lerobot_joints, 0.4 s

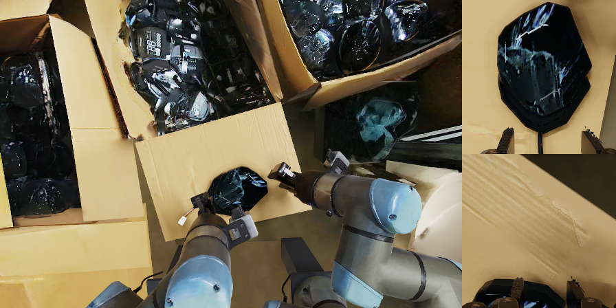R joints 74 -94 131 -119 -68 205, 394 -91 290, -3 40 -92, -68 -68 -28, 39. L joints 45 -107 128 -112 -90 -154, 336 75 357, 0 0 -100, -94 -34 0, 59. Camera 532 28 944, -10 0 -99, -4 -100 1
{"right_j1.pos": 73.7, "right_j2.pos": -94.1, "right_j3.pos": 131.4, "right_j4.pos": -119.1, "right_j5.pos": -67.8, "right_j6.pos": 204.8, "right_grip.pos": 44, "left_j1.pos": 45.2, "left_j2.pos": -106.6, "left_j3.pos": 128.4, "left_j4.pos": -112.2, "left_j5.pos": -90.0, "left_j6.pos": -154.2, "left_grip.pos": 67}

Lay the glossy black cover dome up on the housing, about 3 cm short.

{"right_j1.pos": 83.4, "right_j2.pos": -91.9, "right_j3.pos": 129.8, "right_j4.pos": -125.1, "right_j5.pos": -79.7, "right_j6.pos": 232.9, "right_grip.pos": 45, "left_j1.pos": 45.2, "left_j2.pos": -106.6, "left_j3.pos": 128.4, "left_j4.pos": -112.2, "left_j5.pos": -90.0, "left_j6.pos": -154.2, "left_grip.pos": 67}
